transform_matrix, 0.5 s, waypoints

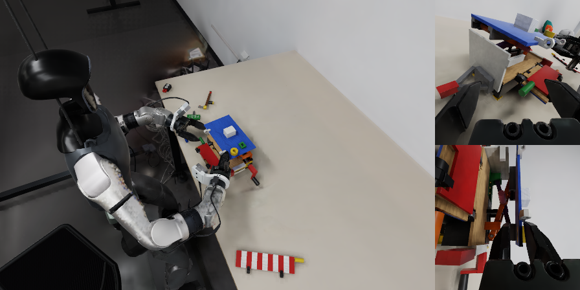R 358 -82 108, 62 79 -2, 2 2 100, 15. L 328 80 69, 69 -70 -19, -65 -71 28, 82. Camera 117 -545 792, 26 58 -77, 92 -40 0
right matrix: -0.787 0.021 0.617 0.358 0.617 0.015 0.787 -0.082 0.007 1.000 -0.025 0.108; gripper: 0.015
left matrix: 0.330 -0.648 0.687 0.328 0.074 -0.707 -0.703 0.080 0.941 0.283 -0.185 0.069; gripper: 0.082

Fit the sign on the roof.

right matrix: -0.785 0.006 0.619 0.349 0.619 0.001 0.785 -0.095 0.004 1.000 -0.004 0.112; gripper: 0.016
left matrix: 0.330 -0.648 0.687 0.328 0.074 -0.708 -0.703 0.080 0.941 0.283 -0.185 0.069
